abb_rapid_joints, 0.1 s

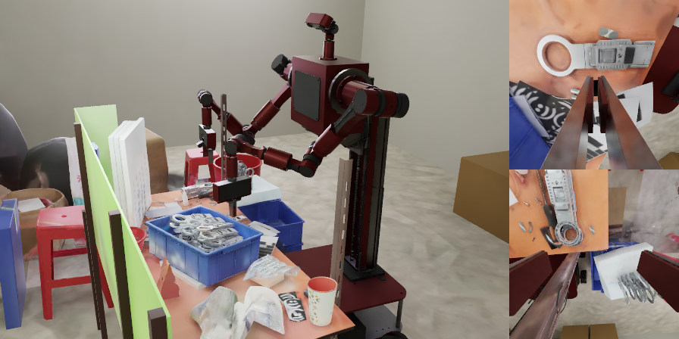R joints 127 -73 -84 -99 13 138 -6, 394 -433 166, 0 -2 -100, 0 -100 2, 92. L joints -99 -134 125 -67 29 102 33, 403 -10 56, 0 1 -100, -96 -27 0, 4. Camera 940 1741 917, -32 -88 -34, -94 34 0
T_ROB_R: MoveAbsJ [127.4,-73.1,-83.9,-99.1,12.8,137.7,-5.7], vmax, fine, tool0;
T_ROB_R: g_MoveTo 91.8;
T_ROB_L: MoveAbsJ [-99.4,-134.3,124.6,-67.1,29.2,102.4,33.1], vmax, fine, tool0;
T_ROB_L: g_MoveTo 4.3;

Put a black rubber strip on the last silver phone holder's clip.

T_ROB_L: MoveAbsJ [-101.1,-134.0,125.5,-64.3,27.1,101.5,29.8], vmax, fine, tool0;
T_ROB_L: g_MoveTo 0.0;
